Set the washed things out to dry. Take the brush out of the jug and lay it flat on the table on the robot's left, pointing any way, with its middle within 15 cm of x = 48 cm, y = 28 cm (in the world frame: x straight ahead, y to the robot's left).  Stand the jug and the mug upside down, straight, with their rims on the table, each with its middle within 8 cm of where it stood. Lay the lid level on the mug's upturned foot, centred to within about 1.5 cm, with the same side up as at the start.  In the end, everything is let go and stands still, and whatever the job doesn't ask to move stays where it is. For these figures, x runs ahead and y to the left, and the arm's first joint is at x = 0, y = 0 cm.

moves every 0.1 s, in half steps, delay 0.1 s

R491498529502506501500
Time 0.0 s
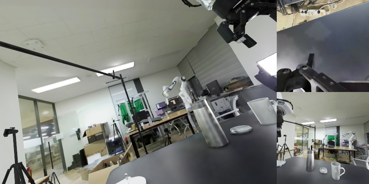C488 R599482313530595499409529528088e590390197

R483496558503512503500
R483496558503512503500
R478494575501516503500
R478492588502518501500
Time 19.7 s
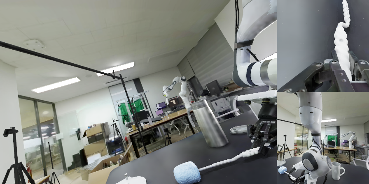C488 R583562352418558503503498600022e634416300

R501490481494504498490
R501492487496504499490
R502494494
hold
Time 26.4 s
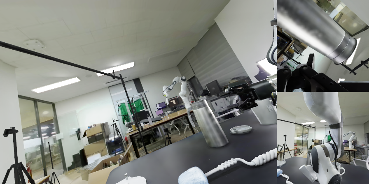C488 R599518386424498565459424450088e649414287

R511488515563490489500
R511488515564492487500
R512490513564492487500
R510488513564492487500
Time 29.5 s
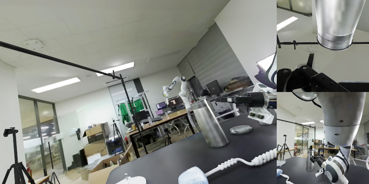C488 R599514393414465538459500409088e659443295

R423512542
R428510544e482516523
R448510539496506499500e490516513
R462508536496506499500
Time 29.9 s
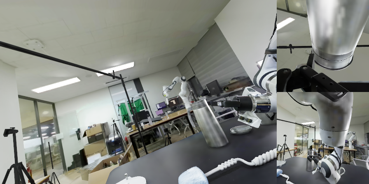C488 R587515397413465536461501408088e656445298

R472508532496506499500
R477508532498506499500
R477508530498506499500
R477508530498506499500
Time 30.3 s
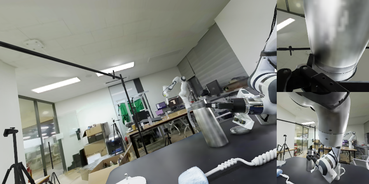C488 R582514399414465536461501408088e655446299

R475510529496506499500
R476510527496506499500e498516506
R476510527e499518504
R479508526
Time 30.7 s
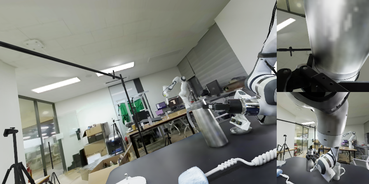C488 R579515401414466537460500408088e654447300

R488508519
R497508514
R500508511
R502508512
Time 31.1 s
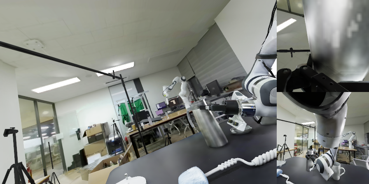C488 R577515403414466538460500409088e654448300

R501506509
R501504507
R502502505
R503500503
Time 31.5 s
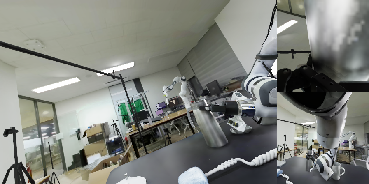C488 R577516403414466539459500409088e654449300

R503498503
hold
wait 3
R500500500500500500460
R500500500500500500460
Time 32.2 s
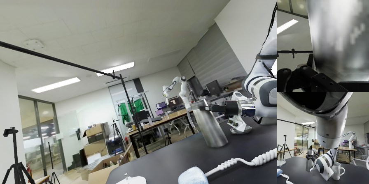C488 R577516404414466539458500409087e654449300

R498500499500500500460
R498500499500500500460
R498500499500500500460
R498500499500498500460
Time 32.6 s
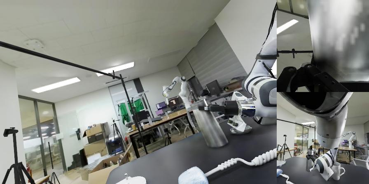C488 R577516404415466539458500409080e654449300

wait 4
R498486499497498492490
R498472499494498487490
R498462499488498471490
R500450496480498459490
R500444489477498454490
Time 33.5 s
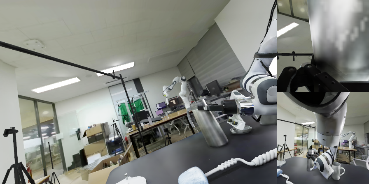C488 R577515406413472540458501409080e654445300

R499438482477498456490
R497444475478498463490e467362459
R496456473481498471490e472388463
R496468473486498481490
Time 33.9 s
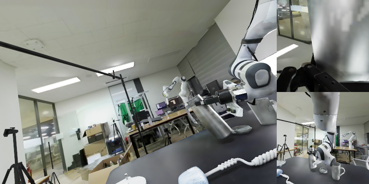C488 R577509407409495542458502409080e650429297

R500478472490498492490
R503484475493500497490
R506486479494500500490
R507484483
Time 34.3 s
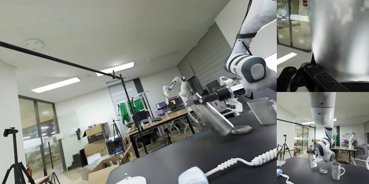C488 R576509406409499541459501409080e648424295

R506480485
R505480487
R502482490
R500486494
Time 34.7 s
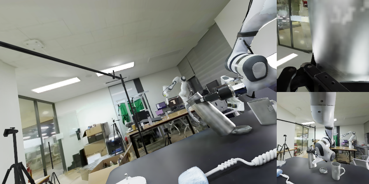C488 R577508404409500542458500409080e649422294

R499492497
hold
hold
R500502504
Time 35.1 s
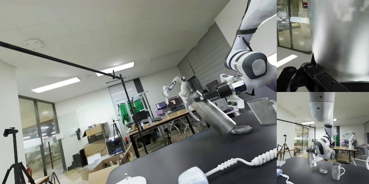C488 R577506403409501541459499409080e648420293

R500502504
R500502504
R500502504
R500504504
R500504504
R500502504
R500502504
R500502504481500510490
R500502504462500519490
R500502504426500535490
R500502504397500547490
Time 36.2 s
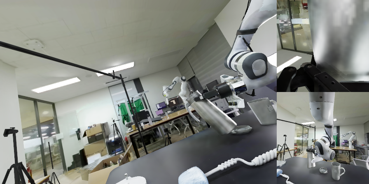C488 R577506403409500542459482411080e648420293

R499502502378498557490
R497500501370498560490
R497498503366498560490
R497496503365498562490
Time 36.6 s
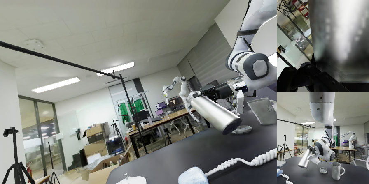C488 R577507403409499542473424441080e648420294

R499494504363498561490
R499494502361496562490
R499494502359496562490
R500492500356496563490
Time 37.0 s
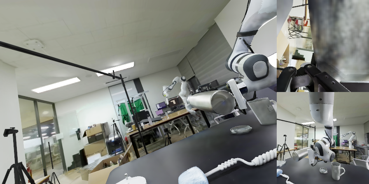C488 R577508404409498542502400501080e647421295

R498492499354496564490
R498492499351496565490
R498492499357496561490
R498492499364498560490
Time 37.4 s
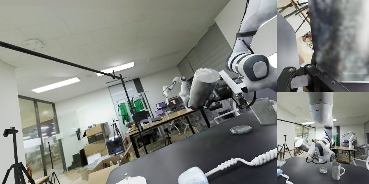C488 R577508403409498542529425559080e645420296

R497522503391500540490
R496552505418504521490
R493580506441504502490e465504529
R489596511451506493490e464514535
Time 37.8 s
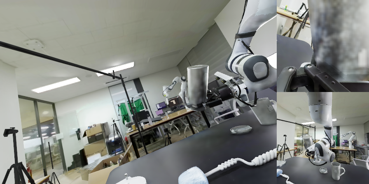C488 R577512404410502543539464584080e643421297

R486604514456506491490
R484606517461506491490
R490580515471504493490
R491582516471506493490
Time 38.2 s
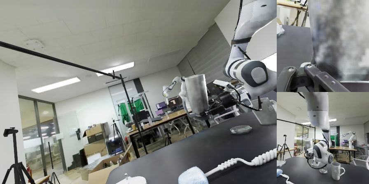C488 R575526404411514544540477589080e640423301

R492588514468506494490
R490600515464508492490
R490580513473506493490
R489582511473506493490
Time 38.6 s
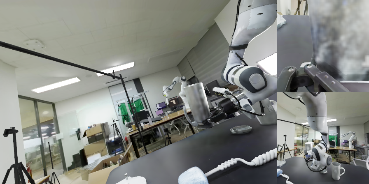C488 R574536404413522544542487590080e638426305

R493578512474506494490
R496576511475506492490
R498560510481504494490
R498554510484502496490
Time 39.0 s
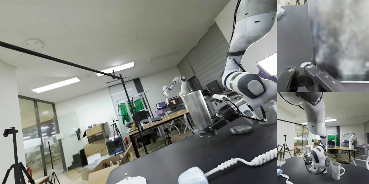C488 R572547405415530543544496590080e635431308

R499548508489502496490
R501546507491502496490
R500540504491502496490
R500536504493500497490
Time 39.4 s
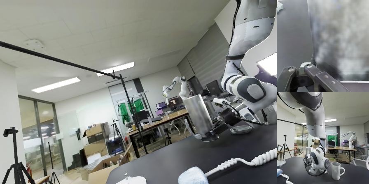C488 R572552405415532543545498589080e634434310

R500534504494500498490
R500534504494500498490
R500534504
R500534504
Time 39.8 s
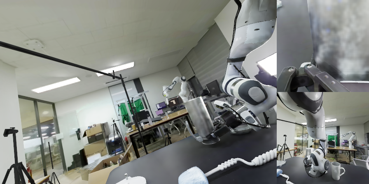C488 R572555405416532543545499589080e634437311

R501528503
R499522502
R499516502
R499514502
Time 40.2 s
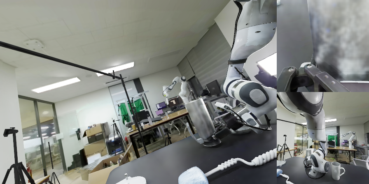C488 R572557406416532543546500589080e634438311

R499512502
R498512499
R498510499
R499506497
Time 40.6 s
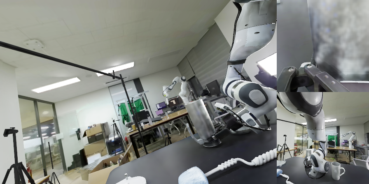C488 R572558406416533543545500589080e634439312

hold
hold
hold
hold
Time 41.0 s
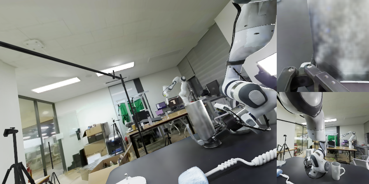C488 R572558406416534542545501589080e633439312

hold
hold
R500498500500500500514
R500498500500500500509
R500498500500500500509
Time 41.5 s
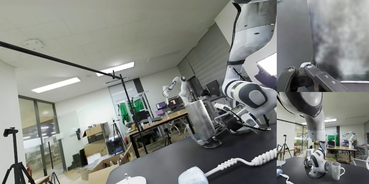C488 R572558406416534542545501589084e633439312

hold
R500502494
R501504492
R501504492
R501504492
R501504492
R501504492
R502504494
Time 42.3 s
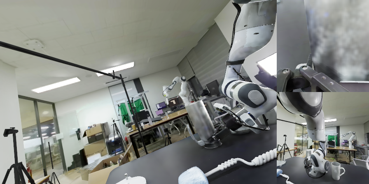C488 R572558407416534542545500589089e633439312

R501502496
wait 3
R519492490
R537484483
R559474470
